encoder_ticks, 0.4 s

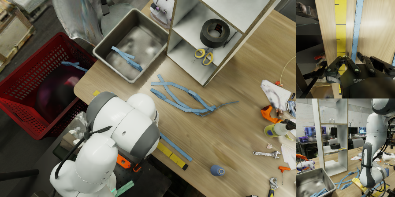R joints 3 35 -1 -153 5 188 86, 364 2 18, -2 -1 -100, 100 3 -2, 36. Camera 224 -94 1320, 19 15 -97, 64 -77 1
2078,2445,2042,309,2104,4190,3022,36

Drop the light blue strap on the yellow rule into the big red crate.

2068,2457,2052,319,2121,4200,3023,35
